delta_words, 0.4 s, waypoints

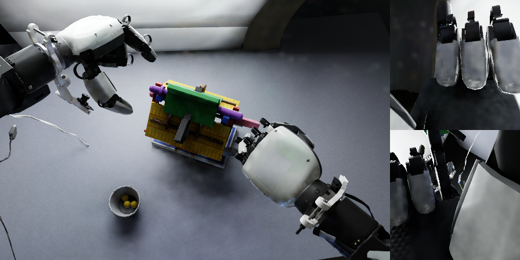R 136 539 179, -3 92 38, 69 30 -66, 91, tips 17 135 79, 20 18 93, 23 74 8, 40 72 -2, 58 70 -13. L -103 509 318, 84 49 -25, 33 -8 94, 90, tips 30 -132 70, 34 -18 82, 15 -76 6, 30 -74 -6, 46 -72 -18. Camera 744, 0 92 40, 100 0 0

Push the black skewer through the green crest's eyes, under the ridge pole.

R right 0 tipaway 0 open 5t500500500i500501500 L left 3 down 1 near 2 tipaway 0 open 7t500500500i500500500m500500500
